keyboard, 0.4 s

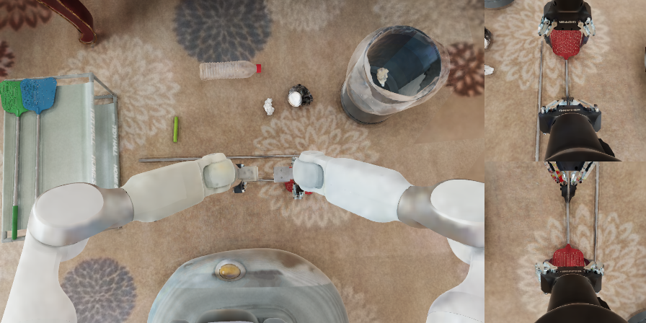R 194 1041 87, 3 100 1, -2 -1 100, 92. L 31 1043 82, 30 95 1, 4 0 -100, 5. Camera 1063, 1 99 14, 100 -1 0

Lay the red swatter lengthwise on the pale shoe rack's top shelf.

R> d21 r10 j1 z9 L> d5 r1 s1 x5
